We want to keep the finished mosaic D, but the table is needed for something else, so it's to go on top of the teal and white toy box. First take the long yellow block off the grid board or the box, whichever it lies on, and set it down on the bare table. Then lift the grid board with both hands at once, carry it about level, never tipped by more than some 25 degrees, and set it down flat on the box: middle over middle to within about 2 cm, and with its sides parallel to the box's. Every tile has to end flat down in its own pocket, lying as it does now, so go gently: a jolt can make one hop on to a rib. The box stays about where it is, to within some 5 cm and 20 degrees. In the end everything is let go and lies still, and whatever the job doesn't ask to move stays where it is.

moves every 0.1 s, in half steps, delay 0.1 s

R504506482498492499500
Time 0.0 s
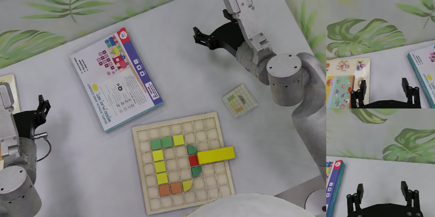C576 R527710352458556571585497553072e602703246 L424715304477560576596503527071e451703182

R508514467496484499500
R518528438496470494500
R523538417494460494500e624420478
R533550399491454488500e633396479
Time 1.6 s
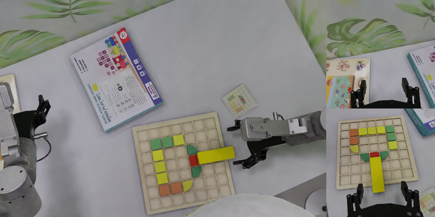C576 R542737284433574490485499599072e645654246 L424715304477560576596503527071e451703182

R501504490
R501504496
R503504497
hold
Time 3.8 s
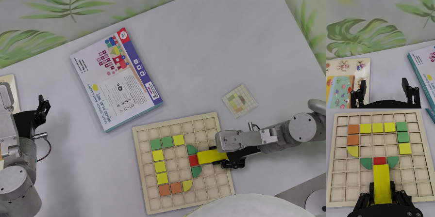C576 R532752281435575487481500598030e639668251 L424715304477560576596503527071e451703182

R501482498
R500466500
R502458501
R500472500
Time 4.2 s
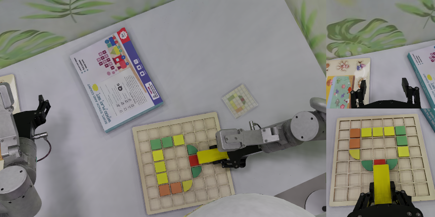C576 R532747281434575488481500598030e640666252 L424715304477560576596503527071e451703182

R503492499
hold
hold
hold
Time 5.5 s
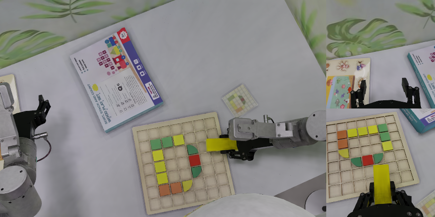C576 R539743288433574501499498600030e643658246 L424715304477560576596503527071e451703182

R597510532494554498490
R599508537496556499490
R598506541498558499490
R597508545497558501490
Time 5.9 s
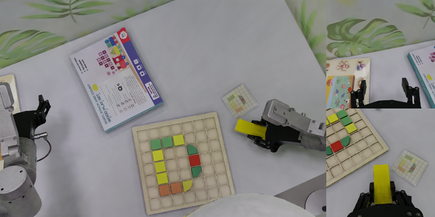C576 R558744297438574525537499593030e643653228 L424715304477560576596503527071e451703182

R597512545498556499490
R576530537498544499490e467534442
R553546525500532500490e472544465
R524542517501516503490
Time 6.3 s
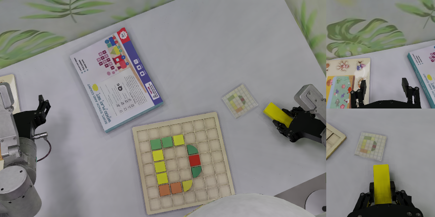C576 R575748305450575544566500575030e639656214 L424715304477560576596503527071e451703182

R506534506
R499518504500500500517
R497506501500500500517
R500502500500500500514
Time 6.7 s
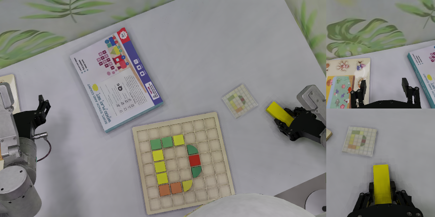C576 R577753306452574546570500572036e637660214 L424715304477560576596503527071e451703182

R498500499500500500505
hold
hold
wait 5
R500484500500500500527 L517506493497500497500
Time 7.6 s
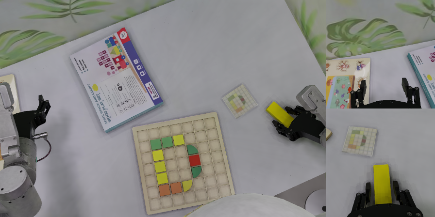C576 R577753306452575546570500572043e637660213 L424715304477560576596503527071e451703182

R500468500500500500527 L535514485493502491500
R491458495494506498518 L567526473488504485500
R479456486489510496505 L584532462483502481500
R456472476480518495500 L603538456481504476500
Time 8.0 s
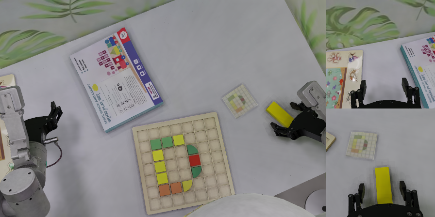C576 R575747306454577545572501570067e637659212 L433719300483567572597497526071e455704181

R441490469472524494500 L603538454479506480500
R422494468468526499500 L606542452479508480500
R416492473468526499500 L608542451478510477500e499496485
R411494477466524505500 L606542451478510477500e504498489
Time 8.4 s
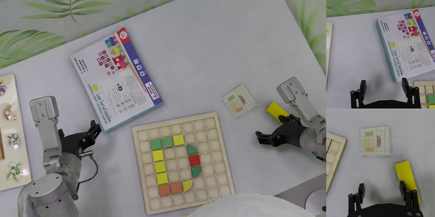C576 R563747296467589531585514551067e632669212 L458728290500580560596483523071e455703177

R443490495483514505500 L561522473489506490500
R471488511501506504500e577448595 L520506492
R498496506e593424590 Le475492500
R516508491499494491500e550454550 Le475492500
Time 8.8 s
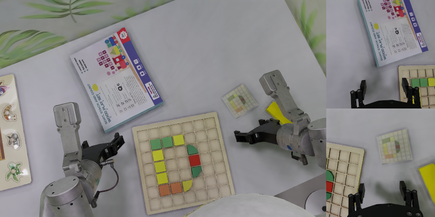C576 R554745296465590528588521543067e629677218 L466731286506583556595479521071e455703176

R506504494
hold
R504502499
hold
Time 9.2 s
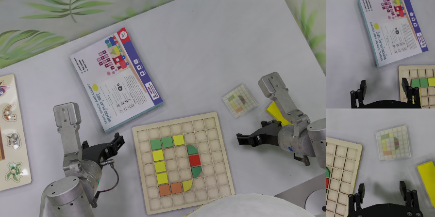C576 R555746295466590526587519545067e634673223 L465731286505583556596480521071e453702176

hold
hold
hold
hold
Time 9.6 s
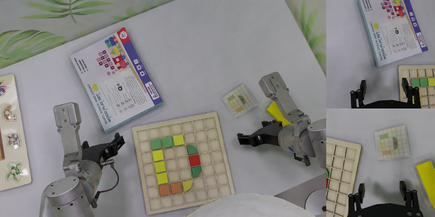C576 R555746295467591527587519545067e635672224 L466731286505583556596479521071e452702176

hold
hold
R487500493494504500500 L519506490493502495500
R473498486487508500500 L538514482486504491500
R446498479478516503500e463562527 L570526470476508483500e508510524
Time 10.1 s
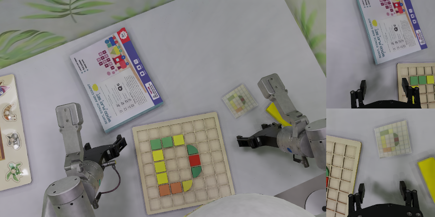C576 R554747293468592523588520542067e633674225 L468732285508584553595478521071e452702177

R429500473471522505500e451574542 L593538459468512476500e410478538
R423498477470520506500 L585548458469514480500
R423498479471520509500 L565560459470514487500
R437500486478514507500e479530554 L549554475482508490500e471490522
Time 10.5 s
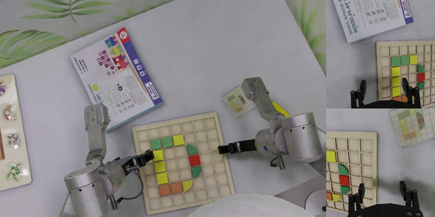C576 R542748285469595506593529523067e625686231 L486740276525591533593468519071e443701183

R455502490485510505500e500508555 L519546490492504497500e473488512
R486502504 L504528495
R494500504 L501510498
R499500504
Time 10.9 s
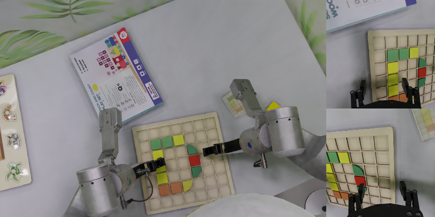C576 R535748283466594499593534514067e623690238 L490747274529592527592466518071e440699186

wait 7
R498504506 L501502504
R497510509 L501510509
R495514509e516486533 L503512510e472488520
R494516504e520482539 L504512506e462482523
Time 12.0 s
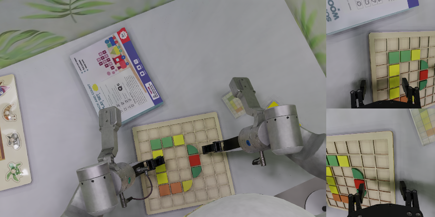C576 R533750284465594499593535513067e623690240 L491749275529592527592465519071e439699187

R501520509 L497516508
R499514504 L502514505
R498508499e504496508 L504508501
R501508496e504494506 L504502499
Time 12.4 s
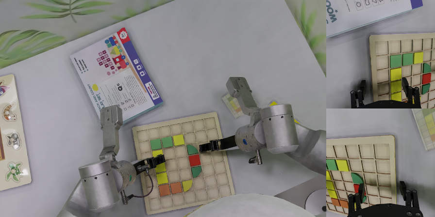C576 R533752286466594500593534514067e624689244 L490751276528592527592466518071e435697189

R505506498 L504504499
R507502498 L504504499
R507502498 L503502497
R500500500500500500500 L500500500
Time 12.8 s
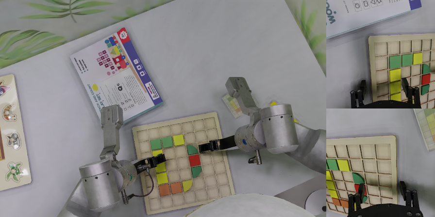C576 R533752285465594500593534514068e624688245 L491751277528592527592466518071e436698189

hold
hold
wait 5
R498500489 L510500491
R492500480 L523500483
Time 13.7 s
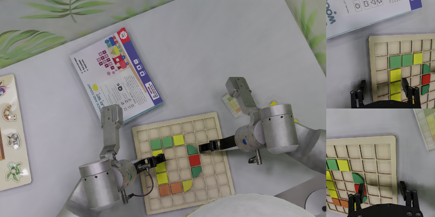C576 R533752286465594500593534514068e625688245 L491751277528592527592466518071e436698190

R485498476e504494512 L529498483
R484498479e505494523 L529498491e496498505
R486498486 L525498496e490496511
R484496486 L527496495
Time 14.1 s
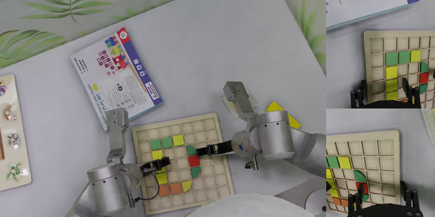C576 R531752283467594501593533514069e625688247 L493751275526593527593468519071e436698189

R484494486 L524494493
R484494486e508490526 L524494493500502494500
R484488486496498505500e511484534 L524488493500502494500e485490507
R486482486496496505500 L524482493500502494500e479488512
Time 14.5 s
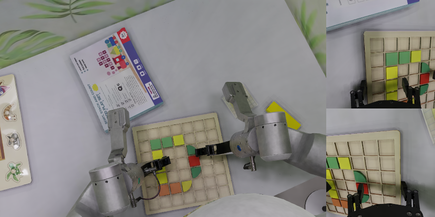C576 R531752283468595502594532513071e625687249 L493751275525593527593469520071e435697191

R484466492498498506500 L520468497502504494500
R482456496498498506500 L520456498502504494500
R478446501500498506500e508480543 L518448504501502492500
R477440505500498506500e509474554 L516442508503502492500e467478533
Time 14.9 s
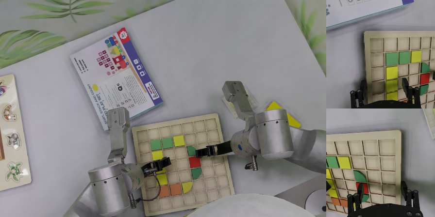C576 R531746282468595500594532513071e626685254 L493746275525593527593470520071e431695194

R479444505502496505500 L516446510503502492500e460470537
R477450505502498507500 L513452507502504494500
R479464499499498508500e503478539 L513466505502504494500
R481474500500498506500e508472543 L518476504502504494500e476476521
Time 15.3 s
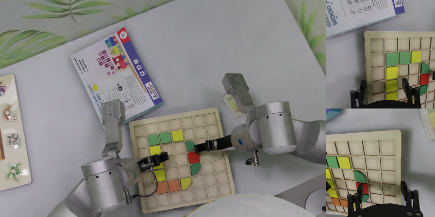C576 R530739284468595500594532513071e627682260 L492739276525593527593469520071e426691198

R484482498 L522484499500502494500e477480517
R484486497500498506500 L520488497502504494500
R486490493498498506500 L522490493501504492500
R486490491498498506500 L521492495501504492500
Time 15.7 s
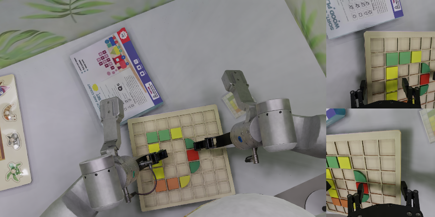C576 R529738285468595501594532514071e628679265 L491737277525593527593469520071e423688201

R486490493 L523492495500502494500
R486490493 L523492495500502494500
R486490491 L523492495500504494500
R486492491 L523492495502504494500
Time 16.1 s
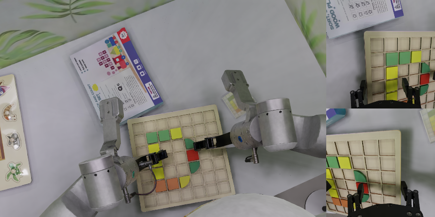C576 R529738285468595501594532514071e628679265 L491737277525593527593469520071e423688201

R486492491 L523492495503502492500
R486490491 L523492495501502492500
R486490491 L523492495500502494500
R486492491 L523492495500504494500
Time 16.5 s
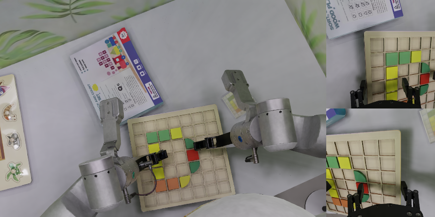C576 R529738285468595501594532514071e628679265 L491737277525593528593469520071e423688200

R486492491 L522490497500504494500
R478490501498496506500 L515490505500502494500
R471492509498496506500 L509492512500500494500
R454490528500494506500 L494492528501496492500e477474522
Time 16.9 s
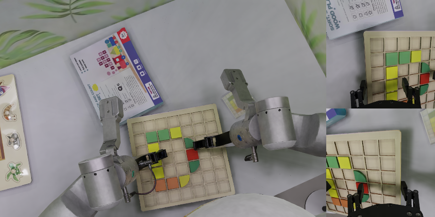C576 R528738286468595500594532515071e626680268 L490737278525593527593469521071e422687202

R442490543500490506500e455510561 L486492540501496492500e471468528
R431488550499490508500e451502574 L474490548501494496500
R434484560502490507500 L479490548502494494500
R435484558502490507500 L481492546503494492500
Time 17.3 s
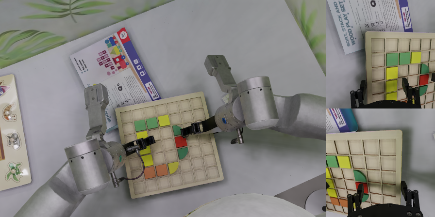C576 R521739295468595498593531519071e619682276 L483737286523593529592469525071e419683206

R435486553500490506500 L483492547502494494500e484476526
R433488551498490506500e446488562 L483490549502496494500e484472533
R431486550497490508500e450476565 L478490550502496494500
R434482555499490508500 L483490547503494492500
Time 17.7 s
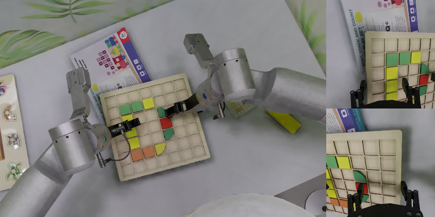C576 R512739307469595496592531524071e608683285 L475737295521593530590469531071e417680210

R433484553500490506500 L485490548503494492500
R433486546500488506500 L485490550502496494500
R432486544500488506500e443474548 L484490552502494494500e499486532
R432488544498490506500e442466550 L486490552503494492500e499486532
